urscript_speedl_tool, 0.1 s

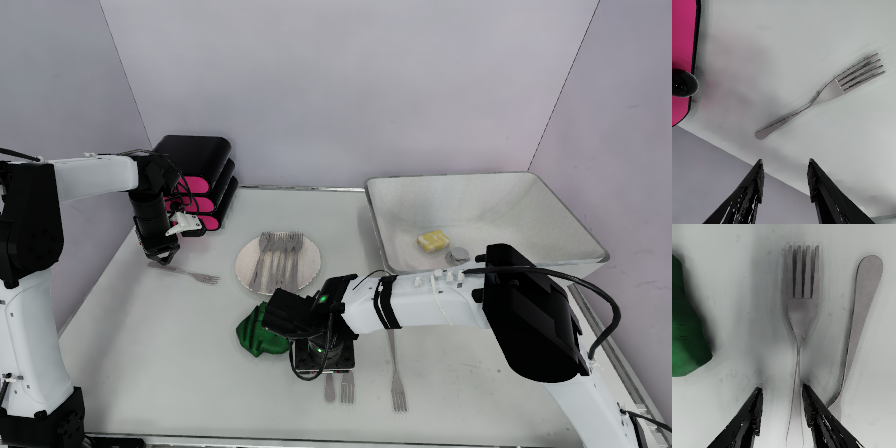R -15 662 349, -6 97 25, 100 4 6, 37. L -385 601 575, -16 98 11, 53 18 -83, 41. Camera 677, 1 66 75, 100 -2 0

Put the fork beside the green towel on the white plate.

speedl(in_tool([0.000, 0.000, 0.000, 0.00, 0.00, 0.00]), a=5) # right
rq_move(151) # right
speedl(in_tool([0.004, -0.012, 0.022, -0.15, 0.06, 1.22]), a=5) # left
rq_move(139) # left
